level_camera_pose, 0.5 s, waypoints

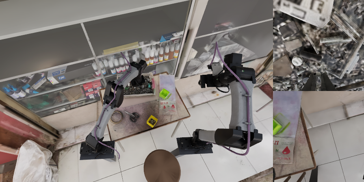R 402 637 434, -3 89 45, 100 1 5, 90. L 11 901 581, 5 100 7, 96 -7 27, 4. Camera 947, 0 86 51, 100 0 0
R601659358497589545600501505090 L503725395505600507596493527004

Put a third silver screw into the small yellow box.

L509709377506600508596492527000
